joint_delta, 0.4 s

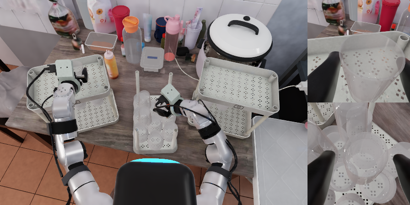R joints -78 -40 39 19 55 68 21, 403 -39 204, 50 57 -65, 73 -68 -2, 63. L joints -73 49 -3 39 -32 54 -7, 480 291 320, 94 10 -33, 10 -100 -1, 59. Camera -4 6 907, 51 -1 -86, 1 -100 2

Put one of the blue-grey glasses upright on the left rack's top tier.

R513515512513484469497501 L520496511487493490504482
